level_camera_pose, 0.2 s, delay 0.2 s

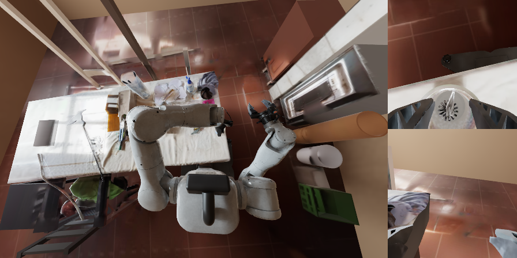R 327 651 303, -22 29 93, 97 -1 23, 79. L 134 753 173, 35 94 -6, -15 -1 -99, 33. Camera 870, -9 97 22, 100 9 0
R582663326478529593597499523079 L533688293535594494485499401033

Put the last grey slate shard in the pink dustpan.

L533681293530595503516498401033
